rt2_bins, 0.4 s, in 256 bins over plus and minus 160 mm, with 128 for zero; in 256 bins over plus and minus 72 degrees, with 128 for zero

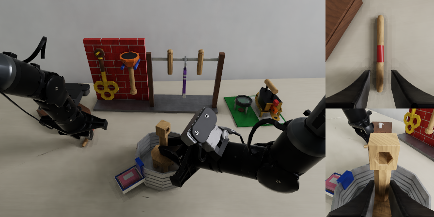R 336 -24 80, 51 79 -34, 84 -54 0, 18. L 431 200 30, 35 -4 -94, -12 -99 0, 27. Camera 5 -20 452, 78 1 -62, 0 -100 -2

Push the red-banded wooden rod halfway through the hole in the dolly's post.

0 128 128 128 128 128 128 255 129 128 123 128 128 128 186
